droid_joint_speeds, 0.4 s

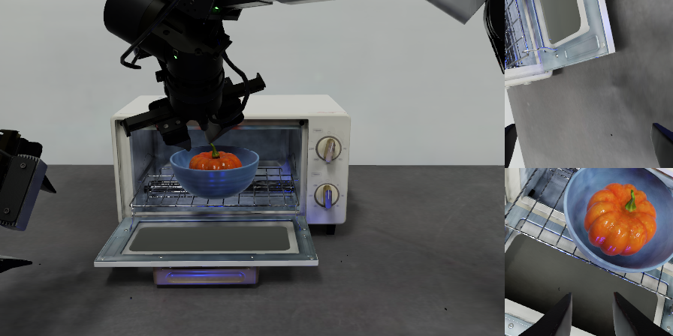R joints 68 116 109 -58 40 33, 285 88 193, 71 6 -70, 33 -91 25, 23. L joints 15 24 20 -37 30 113, 214 273 112, 75 -30 -59, -55 22 -81, 82. Camera -343 30 339, 96 -2 -28, -2 -100 0

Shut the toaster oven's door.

[-0.13, -1.11, -1.36, 0.66, -0.14, -0.19, 0.60, -1.37, 0.55, -0.38, 1.18, -1.00, -0.77, 0.06]
